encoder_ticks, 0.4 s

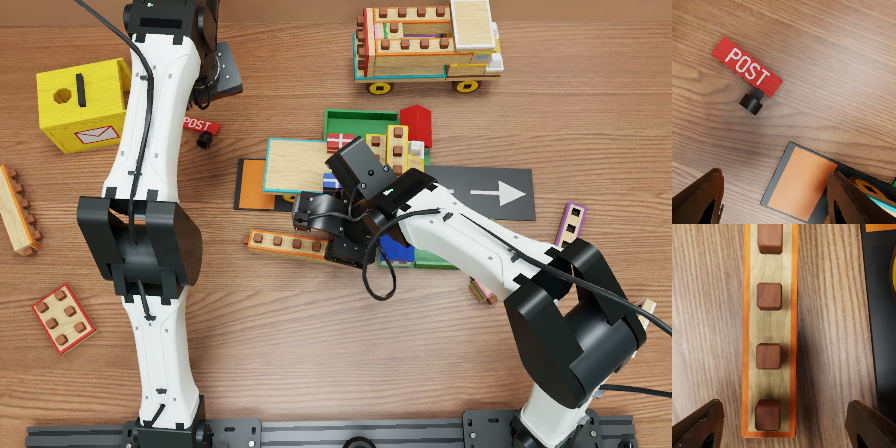R joints 38 109 72 -35 -16 -40, 298 33 63, 8 39 -92, 98 -18 1, 61. L joints -5 133 136 -79 -7 -24, 498 221 171, 25 9 -96, 34 -94 0, 53. Camera 18 44 908, 34 -2 -94, -3 -100 1
2478,3287,2863,1644,1870,1587,61,1993,3564,3596,1147,1973,1771,53

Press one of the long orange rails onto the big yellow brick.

2487,3283,2841,1653,1875,1600,62,1993,3564,3596,1147,1973,1771,53
